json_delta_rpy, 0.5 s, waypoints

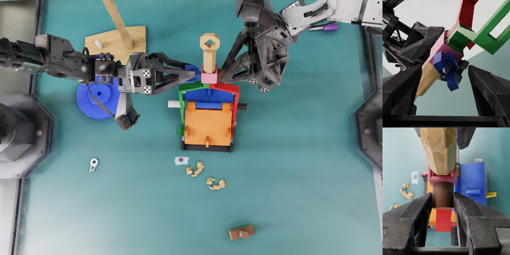R 88 -48 194, -21 71 -67, 94 -4 -33, 20. L 91 25 192, -4 -100 1, 58 -3 -81, 43. Camera -156 -7 792, 22 4 -97, 0 -100 -5

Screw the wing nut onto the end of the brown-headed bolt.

{"right": {"position": {"x": 0.2, "y": 0.0, "z": -0.3}, "rotation": {"roll": 0.0, "pitch": -0.1, "yaw": 0.0}, "grip": 0.00}, "left": {"position": {"x": 1.1, "y": 0.2, "z": -2.8}, "rotation": {"roll": 3.9, "pitch": 58.6, "yaw": 1.7}}}
